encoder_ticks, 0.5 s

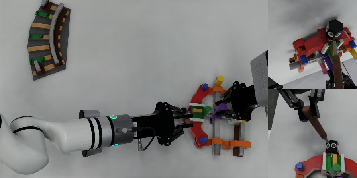R joints 37 73 43 64 -65 60 -90, 323 -196 98, -1 52 -86, 100 2 -1, 19. L joints -63 -95 14 -83 -90 -38 42, 278 -100 154, 21 -90 -39, 93 6 37, 13. Camera 110 14 790, 35 0 -93, 0 -100 0
2474,2883,2534,2771,1307,2725,1028,19,1327,972,2205,1104,1019,1614,2525,13

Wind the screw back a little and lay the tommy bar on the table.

2478,2882,2534,2772,1304,2720,1034,0,1294,995,2148,1077,899,1683,2417,0
